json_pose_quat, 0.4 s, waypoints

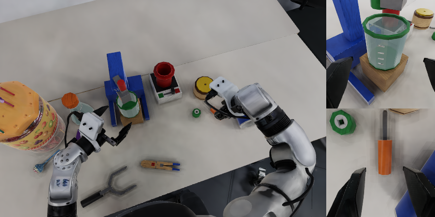R 273 -283 48, 24 10 -97, 34 -94 -1, 42. L 346 26 100, 53 -81 -25, -84 -55 0, 81. Camera 90 -20 680, 37 -14 -92, -35 -94 0
{"right": {"position": [0.273, -0.283, 0.048], "rotation": [0.028, -0.977, -0.170, -0.127], "gripper": 0.042}, "left": {"position": [0.346, 0.026, 0.100], "rotation": [0.293, 0.695, -0.376, 0.538], "gripper": 0.081}}

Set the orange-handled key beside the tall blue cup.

{"right": {"position": [0.278, -0.283, 0.010], "rotation": [0.023, -0.977, -0.170, -0.129], "gripper": 0.041}, "left": {"position": [0.376, -0.015, 0.084], "rotation": [0.293, 0.696, -0.369, 0.542]}}
